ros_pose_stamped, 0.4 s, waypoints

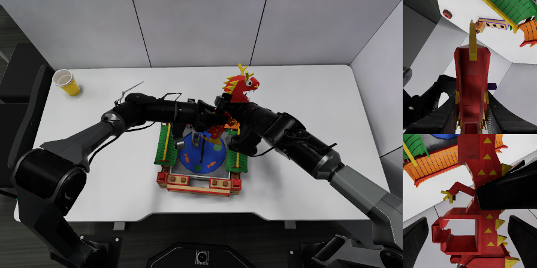R 354 -80 260, 67 32 -67, 8 87 49, 99. L 337 -41 240, 7 -95 -30, 84 22 -50, 29. Camera 2 -5 852, 42 2 -91, 1 -100 -2
right_pose: {position: {x: 0.3539, y: -0.0799, z: 0.2596}, orientation: {x: 0.125, y: 0.906, z: 0.222, w: 0.338}}
right_gripper: {position: 0.0986}
left_pose: {position: {x: 0.3374, y: -0.0411, z: 0.2403}, orientation: {x: 0.366, y: 0.718, z: -0.507, w: 0.307}}
left_gripper: {position: 0.0286}

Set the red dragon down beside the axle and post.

right_pose: {position: {x: 0.3563, y: -0.0791, z: 0.2627}, orientation: {x: 0.125, y: 0.903, z: 0.226, w: 0.343}}
right_gripper: {position: 0.0997}
left_pose: {position: {x: 0.3346, y: -0.0421, z: 0.2391}, orientation: {x: 0.367, y: 0.715, z: -0.514, w: 0.300}}
left_gripper: {position: 0.0000}
